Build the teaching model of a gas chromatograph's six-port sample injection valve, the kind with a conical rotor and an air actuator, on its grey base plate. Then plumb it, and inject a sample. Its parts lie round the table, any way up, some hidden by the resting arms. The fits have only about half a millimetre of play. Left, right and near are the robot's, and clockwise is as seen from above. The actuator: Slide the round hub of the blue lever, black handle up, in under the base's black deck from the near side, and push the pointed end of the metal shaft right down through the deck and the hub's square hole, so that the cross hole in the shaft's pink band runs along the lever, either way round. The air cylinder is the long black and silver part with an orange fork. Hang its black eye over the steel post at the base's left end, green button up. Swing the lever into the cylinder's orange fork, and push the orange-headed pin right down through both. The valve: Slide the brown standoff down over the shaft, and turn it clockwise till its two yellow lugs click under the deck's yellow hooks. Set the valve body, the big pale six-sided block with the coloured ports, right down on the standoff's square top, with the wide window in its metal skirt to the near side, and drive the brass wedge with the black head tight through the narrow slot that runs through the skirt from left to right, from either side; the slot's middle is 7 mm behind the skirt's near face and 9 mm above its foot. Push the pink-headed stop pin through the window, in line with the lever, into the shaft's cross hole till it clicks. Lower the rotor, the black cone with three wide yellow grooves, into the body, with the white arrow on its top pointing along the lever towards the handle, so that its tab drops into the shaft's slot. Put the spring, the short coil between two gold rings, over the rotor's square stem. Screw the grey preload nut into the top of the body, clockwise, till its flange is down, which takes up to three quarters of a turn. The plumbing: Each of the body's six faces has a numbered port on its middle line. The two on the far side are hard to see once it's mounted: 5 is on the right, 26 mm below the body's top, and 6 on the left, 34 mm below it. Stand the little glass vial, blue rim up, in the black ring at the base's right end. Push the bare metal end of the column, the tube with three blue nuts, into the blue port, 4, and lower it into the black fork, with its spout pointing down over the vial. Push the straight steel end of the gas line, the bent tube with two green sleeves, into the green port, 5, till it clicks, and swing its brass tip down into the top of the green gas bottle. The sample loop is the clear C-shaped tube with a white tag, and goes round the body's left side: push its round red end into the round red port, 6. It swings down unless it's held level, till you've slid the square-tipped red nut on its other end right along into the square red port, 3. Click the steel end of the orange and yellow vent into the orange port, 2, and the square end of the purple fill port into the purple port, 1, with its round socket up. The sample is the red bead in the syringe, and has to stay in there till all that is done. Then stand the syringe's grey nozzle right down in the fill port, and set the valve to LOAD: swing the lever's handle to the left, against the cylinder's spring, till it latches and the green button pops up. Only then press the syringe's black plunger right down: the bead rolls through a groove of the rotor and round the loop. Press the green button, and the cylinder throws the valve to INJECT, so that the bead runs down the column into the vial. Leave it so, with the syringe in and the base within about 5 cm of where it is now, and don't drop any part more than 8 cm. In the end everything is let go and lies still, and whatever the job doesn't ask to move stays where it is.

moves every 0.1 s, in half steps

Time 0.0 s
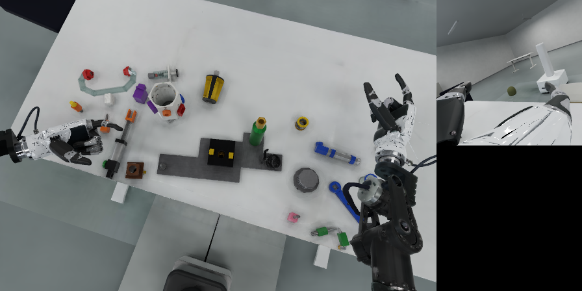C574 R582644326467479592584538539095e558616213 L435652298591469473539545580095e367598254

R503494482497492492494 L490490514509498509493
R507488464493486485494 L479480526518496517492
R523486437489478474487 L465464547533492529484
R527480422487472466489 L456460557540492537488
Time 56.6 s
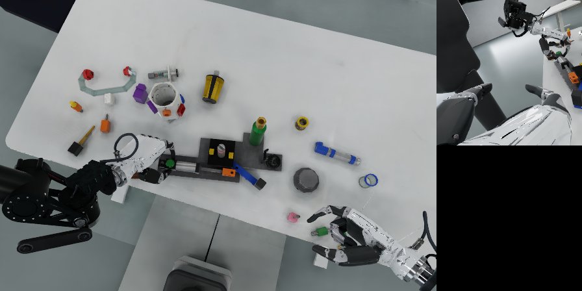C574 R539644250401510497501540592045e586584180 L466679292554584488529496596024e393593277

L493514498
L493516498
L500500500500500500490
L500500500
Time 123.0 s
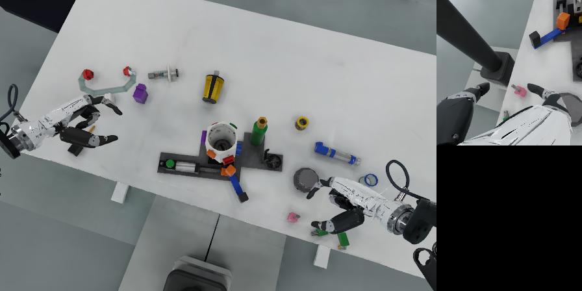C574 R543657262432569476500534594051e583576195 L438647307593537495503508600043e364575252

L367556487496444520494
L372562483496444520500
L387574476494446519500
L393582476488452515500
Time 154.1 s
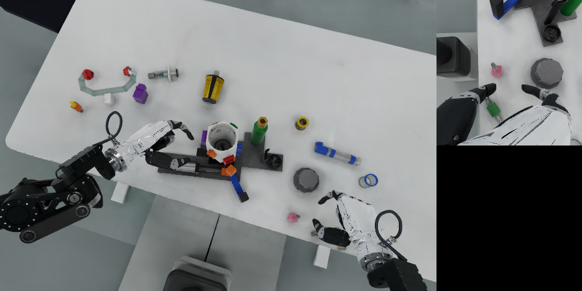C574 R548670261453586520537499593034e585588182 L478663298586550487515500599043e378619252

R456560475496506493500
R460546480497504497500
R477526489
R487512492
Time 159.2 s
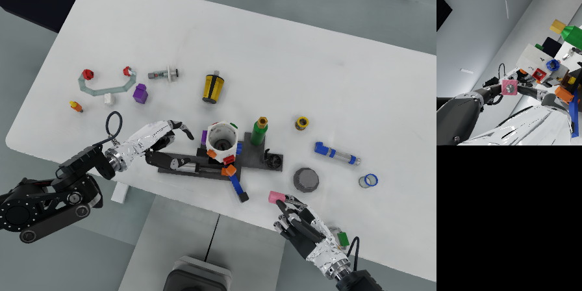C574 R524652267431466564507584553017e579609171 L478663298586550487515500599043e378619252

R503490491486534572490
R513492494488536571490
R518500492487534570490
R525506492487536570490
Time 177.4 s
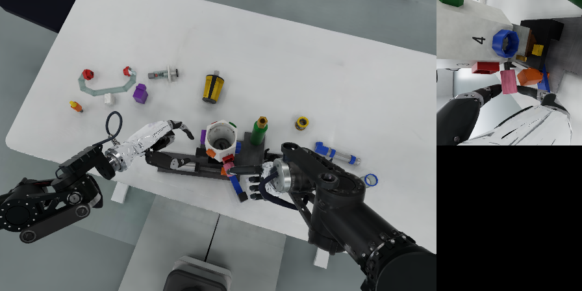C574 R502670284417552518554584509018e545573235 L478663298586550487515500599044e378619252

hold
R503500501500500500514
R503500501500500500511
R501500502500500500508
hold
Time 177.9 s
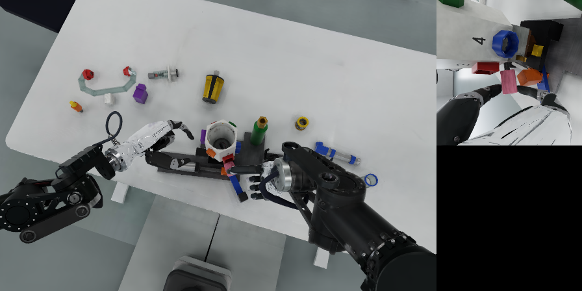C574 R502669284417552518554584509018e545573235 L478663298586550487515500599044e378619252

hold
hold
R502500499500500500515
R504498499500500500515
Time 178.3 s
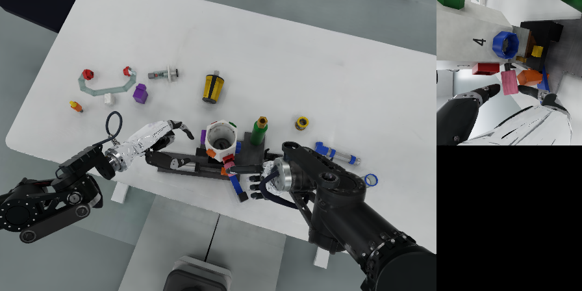C574 R502669285417552518554584509025e545573235 L478663298586550487515500599044e378619252

R504498499499500498509
R504498499
R518490496
R534480493
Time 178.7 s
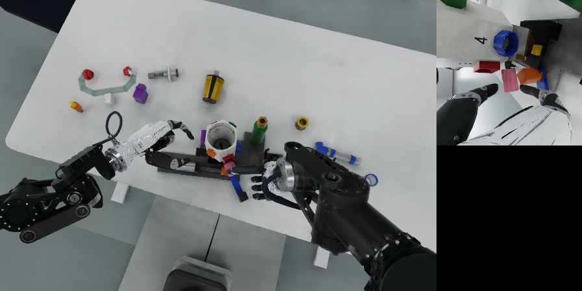C574 R503669284417552518554583509028e546573234 L478663298586550487515500599044e378619252

R547474495
R547472497
R531482498
R513492500
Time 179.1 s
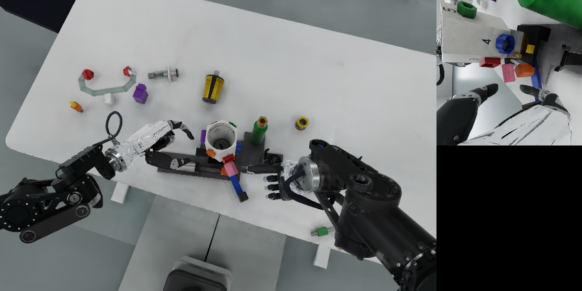C574 R511664284417553518555583509028e550568232 L478663298586550487515500599045e378619252

R501498497e494492502
Re492492503
hold
hold
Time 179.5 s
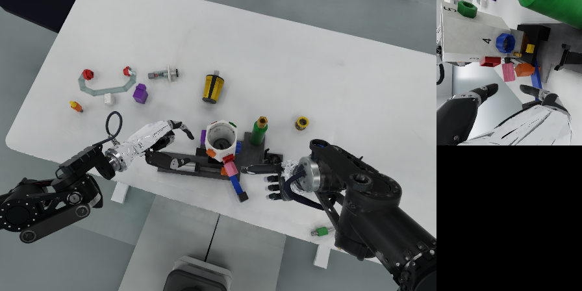C574 R511664284417553518555583509029e550568232 L478663298586550487515500599045e378619252

hold
hold
L503500522503502503500
L506498542506502506500
L511496572512502511522
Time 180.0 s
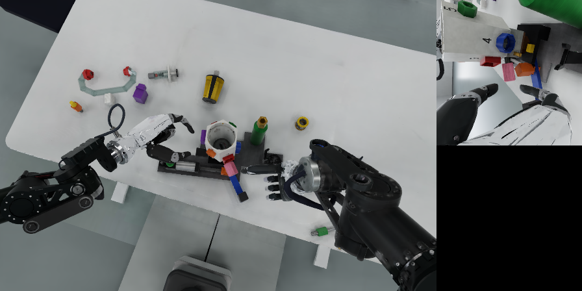C574 R511664283417553518555583509029e549568232 L478664304583554487516498599049e381618255

L517498589516502516522
L523504606520504516539
L525512614520504516531
L523518606518504517515
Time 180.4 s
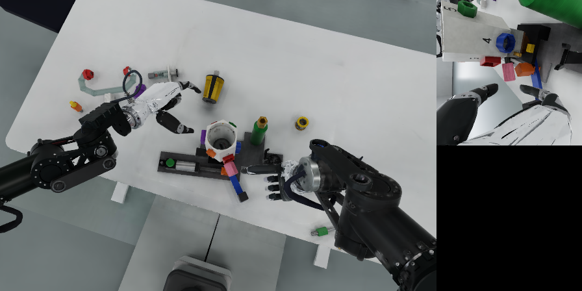C574 R511664283417553518555583509029e549568232 L481667325575566493520487597089e392618264

L524518591518504515500
L523522575515502512500
L521522563511502509500
L517518545508502506500
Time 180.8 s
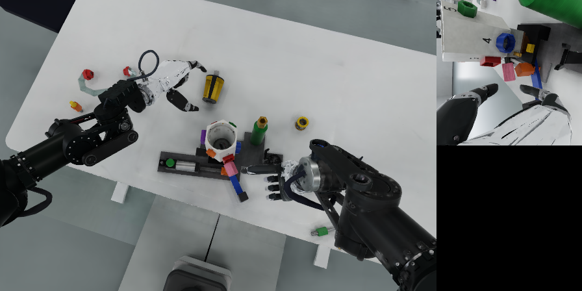C574 R511664283417553518555583509029e549568232 L484672340569572499522480595090e404617269

L513514534506502504500
L509508516
L506502504
hold
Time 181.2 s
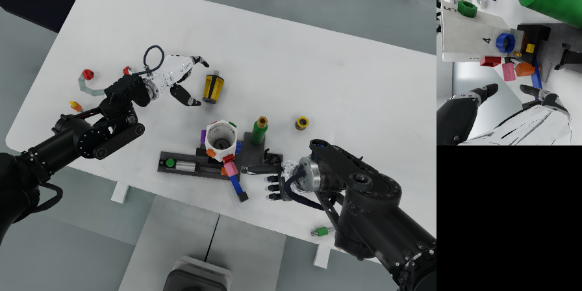C574 R511664283417553518555583509029e549568232 L485673344568573500523478595090e409617270

hold
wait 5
L513512500
L525524500
L531526498
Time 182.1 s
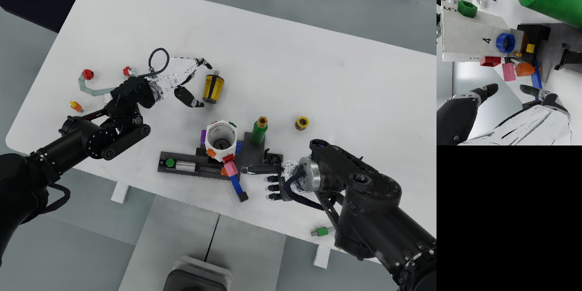C574 R511664283417553518555583509029e549568232 L487676344568573500524478595090e412618270

L528522497
L516512497
L508504497
L501500502500498500475
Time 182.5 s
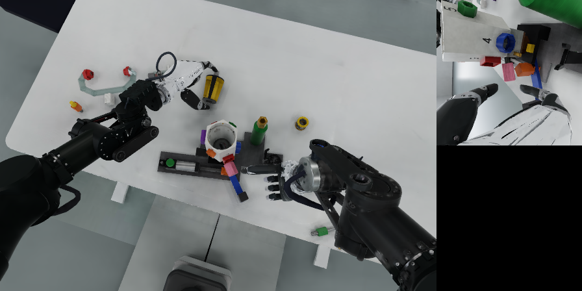C574 R511664283417553518555583509029e549568232 L490679343568573500524479595086e417619270

L501498502500498500475
L500498500500500500460
L500498500500500500460
L498498501500500500460
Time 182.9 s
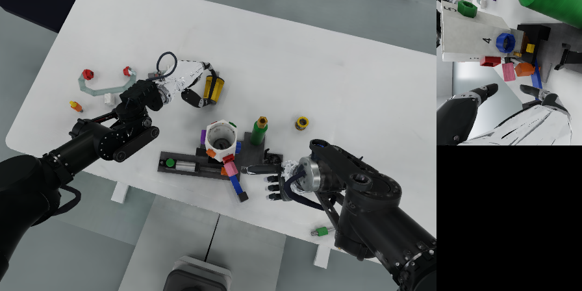C574 R511664283417553518555583509029e549568232 L490679343568573500523479595064e417619270

L498500501500500500460
L498500501500500500460
L498480501
L500460500
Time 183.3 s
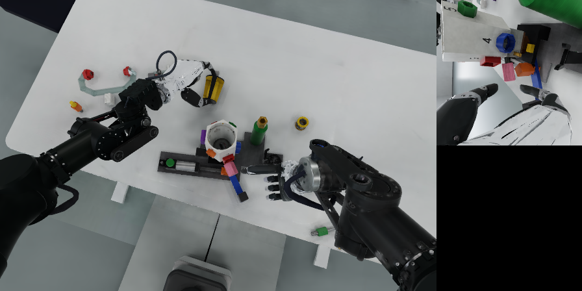C574 R511664283417553518555583509029e549568232 L490678343568574500524479595064e416618270

L499454503
L497458505
L497474505
L499488504
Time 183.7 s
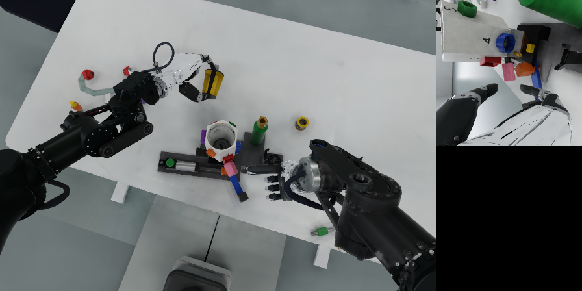C574 R511664283417553518555583509029e550567232 L490670343568574500524479595064e411616271

hold
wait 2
R497480492511502509500 L489492487487498494490
R497460486522504516500 L479488473475496487490
R501436478536508526500 L456486456460496480490
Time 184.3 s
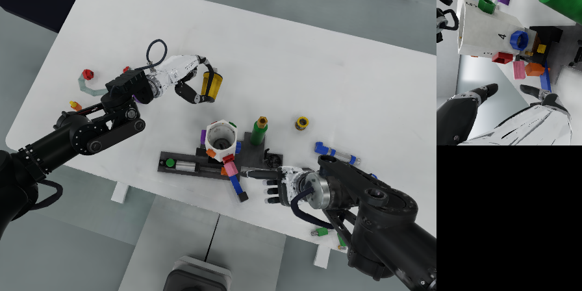C574 R510661282414546522550585515029e554565229 L489668341572569494521486597064e408616271

R500420475547512533500 L443484443449494473490
R501428464556514541500 L429482431437492468490
R497440459564516546500 L423480420427492465490
R499478448563518549500 L429484425428490467490
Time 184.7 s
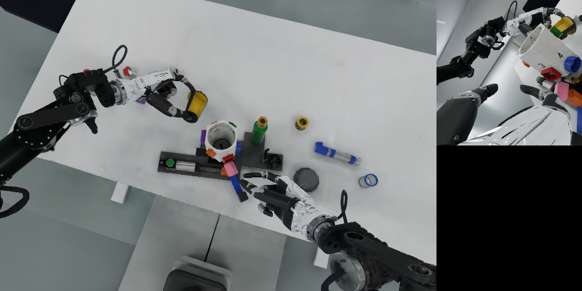C574 R508645276409507540528582550029e571566216 L478662326587540471519527594064e393616266

R501504447561518549500 L440488427428490467490
R500536449548514543500e527676447 L455488427428490467490
R496554457539510535500e515696398 L462488430426488468490
R506556466525512525500 L470490430425486466490e465494476
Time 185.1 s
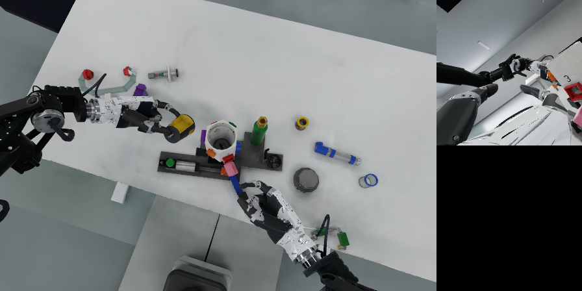C574 R506646268417459539510558581029e576599203 L469656309595491469528571565064e383617259

R508556468517512520500 L477492430423486464490e465490478
R502534480508506510500e482574439 L481490437425484466490
R501522491 L490490438426482468490
R503508497 L500496430424482466490
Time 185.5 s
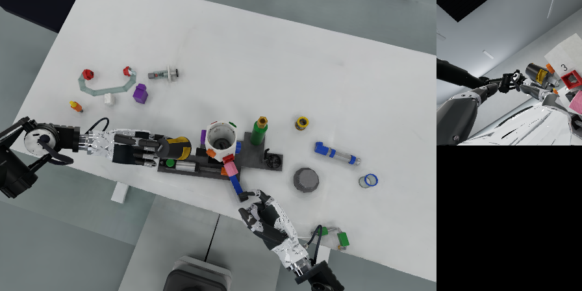C574 R506651265422452539509554584029e574614192 L467652296589455497544586524064e378617253

R502504499 L505494431424482466490e477502468
Re497516472 L515496432424480468490e478498472
Re496520463 L518490446427478471490
R506508494 L530492439425476470490
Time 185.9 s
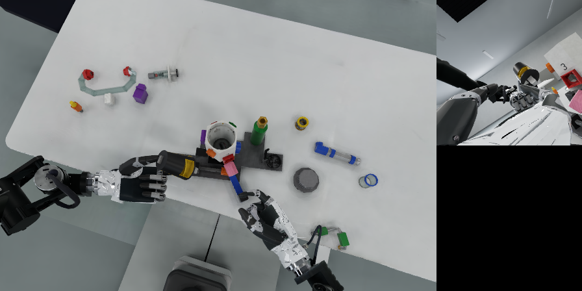C574 R506652265422452540509554584029e573616189 L471649285574445539564576487064e374620245

L541496434422474469490
L551496437423474471490e508530455
Re493520466 L554494442426474474490e515532457
Re491522461 L549488456442478477490
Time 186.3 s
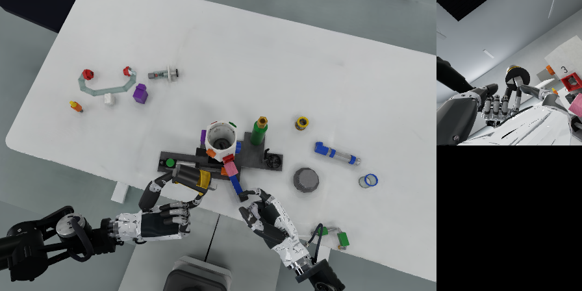C574 R507651265422452539509553584029e573617186 L481648274553464577581550468064e376626235

R503508495 L543492458449482479490
L532494470460486486490
L525494475469490489490
Re491514478 L514496485485494492490
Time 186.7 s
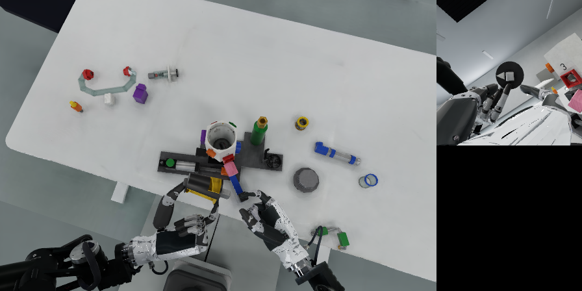C574 R507651265422452539509553584029e573618184 L486647269542481589588533466064e379631228

Re491514480 L508498491495498497490
R499504498
hold
hold
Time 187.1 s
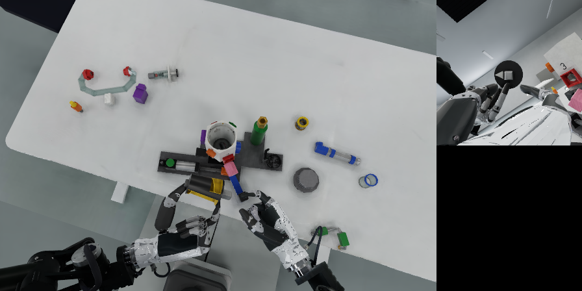C574 R507651265422452540509554584029e572619182 L487647269541481589588533466064e380631227

hold
hold
hold
hold
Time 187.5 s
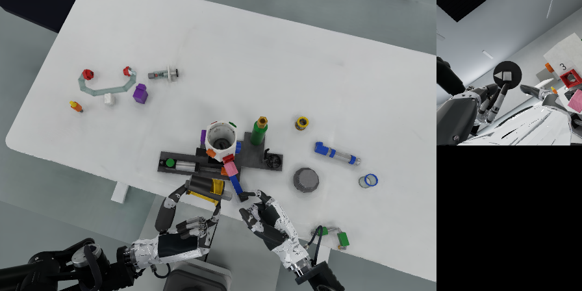C574 R507651265422452540509554584029e572619182 L487647269542481589588533466064e380631227

hold
R489492506
R478484511
R475480513
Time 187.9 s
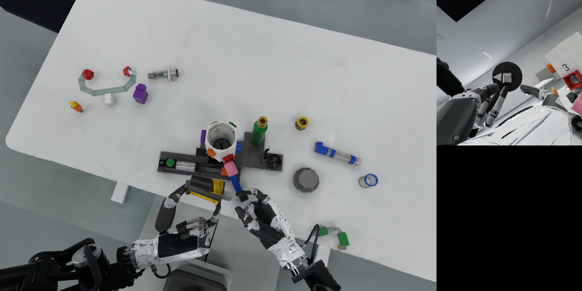C574 R504650266422452540509554584029e571620182 L487647268542481589588533466064e380631227

R479480513e490512495
R485486511e491512491
R487494504
R487494504
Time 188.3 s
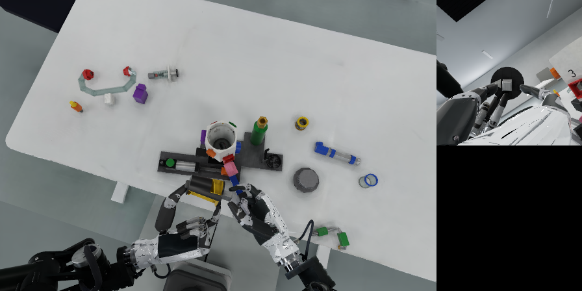C574 R501648268422452540509554584029e570621182 L487647268542481589588533466064e380631227

R492494503
R497496503
hold
R497496505500502500483
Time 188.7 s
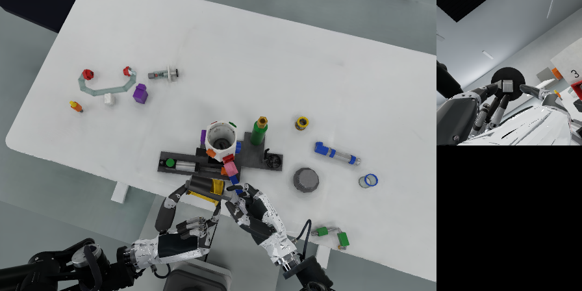C574 R500647268422452540509554584028e569622182 L487647268542481589588533466064e380631227

R496494506500502500483
R496494501500500500478
R499498503500500500486
R503500503500500500492
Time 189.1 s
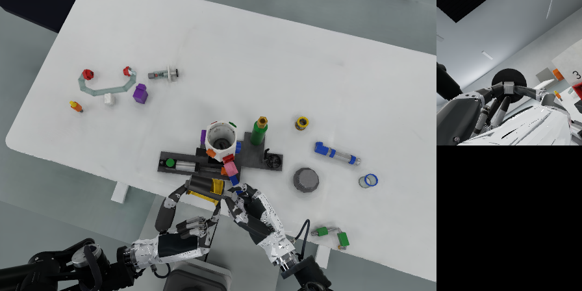C574 R499647269422452540509554584012e569622182 L487647269541482589588533466064e380631227

R503500503500500500493
R503500503500502500493
hold
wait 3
L500500500499500498514
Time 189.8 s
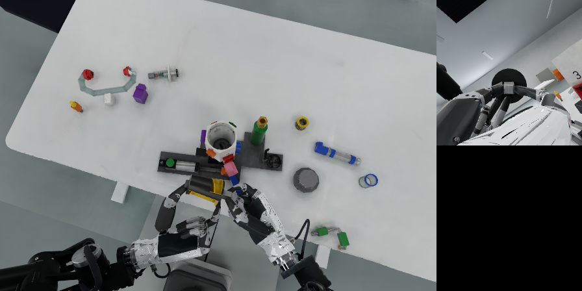C574 R499647269422452540509554584012e569622182 L487647269541482589588533466064e380631227

L500500500499500498512
L500500500500500500508
hold
hold
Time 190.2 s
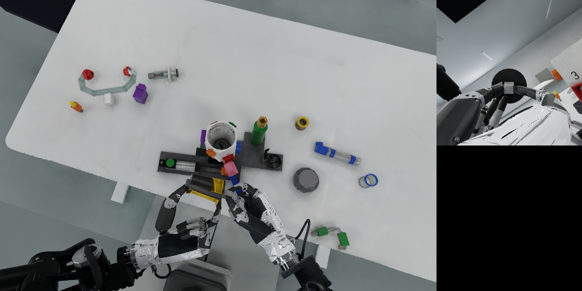C574 R499647269422452541510554583012e569622182 L487647268542481589588532465064e380631227

hold
L498502501500500500528
L499502503500500500528
L499500503500500500513
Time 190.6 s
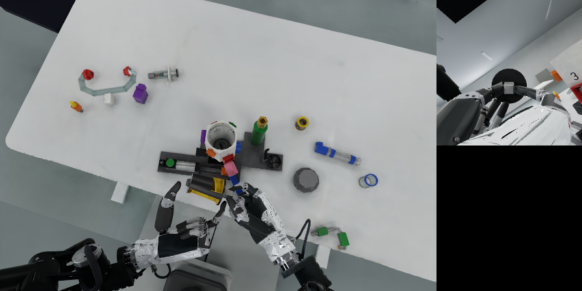C574 R500647269422452541510554583012e569622182 L487647268542482589588532465089e380631227

L500500500
L495500485
L491500473
L491504472
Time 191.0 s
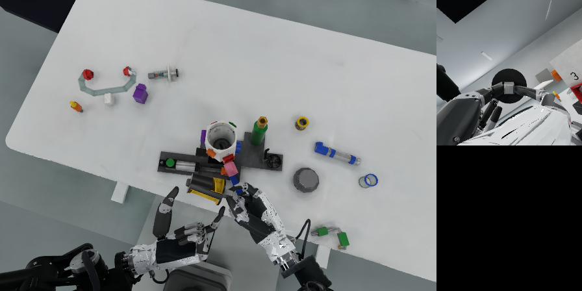C574 R500647269422452541510554583012e569622182 L486647265542481589588532466089e379631226

L492504477
L494502481
L495500485
L496500487
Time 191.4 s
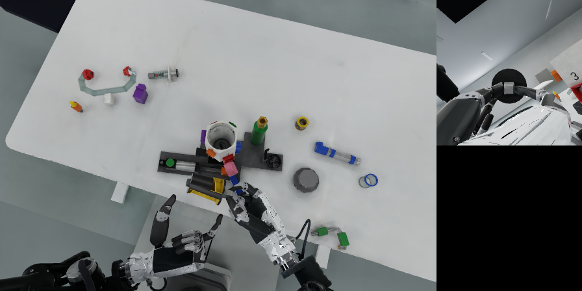C574 R500647269422452541510554583012e569622182 L485648262542481589588532466089e378630223

L496502487
L496502489
L498500488
L498500488
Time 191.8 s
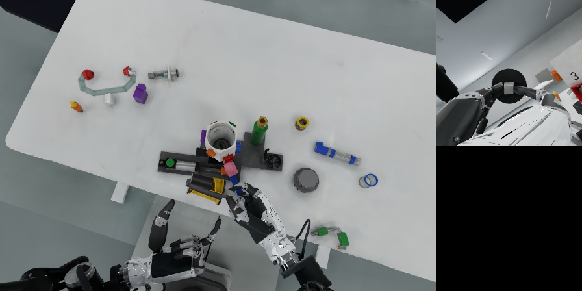C574 R500647269422452541510554583012e569622182 L484648260542481589588532466089e378630222

L498500494
hold
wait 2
R498486507506492485493
R496474514510486473493
